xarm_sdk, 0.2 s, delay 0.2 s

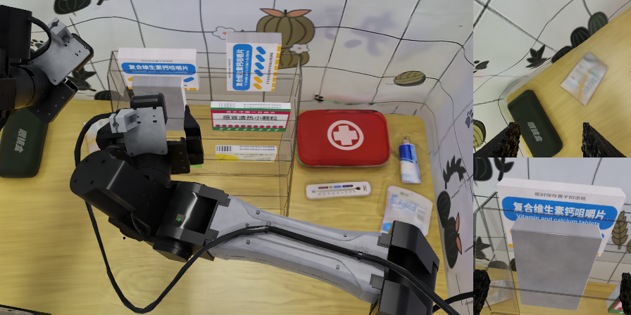R 301 86 322, 98 3 -21, 4 -100 4, 93. L 384 261 288, 62 0 -78, -52 -74 -42, 45. Camera -47 -26 869, 45 -1 -89, -1 -100 1
right.set_servo_cartesian([300.7, 85.7, 322.3, 169.0, -77.6, 13.0])
right.set_gripper_position(844)
left.set_servo_cartesian([384.1, 260.9, 288.5, -152.0, -27.4, -48.9])
left.set_gripper_position(410)

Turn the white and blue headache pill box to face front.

right.set_servo_cartesian([300.6, 85.7, 326.2, 176.0, -78.9, 5.7])
right.set_gripper_position(850)
left.set_servo_cartesian([387.3, 262.7, 288.6, -151.3, -27.5, -49.1])
left.set_gripper_position(408)
